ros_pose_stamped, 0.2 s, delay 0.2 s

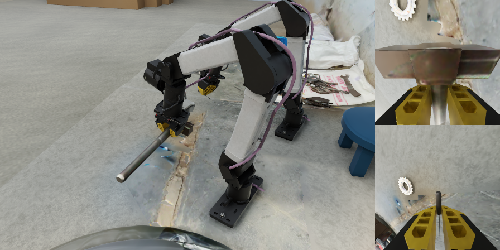R 348 -134 91, 21 30 -93, -23 -91 -35, 8. L 267 193 103, 21 -8 -97, -97 -12 -20, 20. Camera -194 741 583, 49 -69 -54, -81 -58 0
right_pose: {position: {x: 0.3484, y: -0.1340, z: 0.0913}, orientation: {x: -0.973, y: 0.134, z: -0.086, w: 0.168}}
right_gripper: {position: 0.0079}
left_pose: {position: {x: 0.2674, y: 0.1925, z: 0.1033}, orientation: {x: -0.740, y: 0.663, z: -0.105, w: 0.040}}
left_gripper: {position: 0.0204}

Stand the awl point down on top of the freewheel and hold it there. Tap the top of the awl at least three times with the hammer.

right_pose: {position: {x: 0.3650, y: -0.0961, z: 0.1327}, orientation: {x: -0.929, y: 0.019, z: -0.204, w: 0.309}}
right_gripper: {position: 0.0000}
left_pose: {position: {x: 0.2976, y: 0.1690, z: 0.1456}, orientation: {x: -0.692, y: 0.680, z: -0.224, w: 0.093}}
left_gripper: {position: 0.0000}
